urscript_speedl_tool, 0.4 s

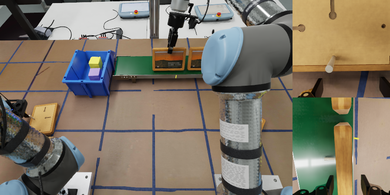R 97 561 667, -18 91 -37, -2 -38 -92, 45. L -631 731 344, 1 100 0, 14 0 -99, 88. Camera 746, -3 83 56, 100 4 0

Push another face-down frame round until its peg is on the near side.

speedl(in_tool([0.007, 0.050, -0.099, 0.00, 0.00, 0.00]), a=5) # right
rq_move(123) # right
speedl(in_tool([0.170, -0.024, -0.001, 0.00, 0.01, 0.73]), a=5) # left
rq_move(0) # left
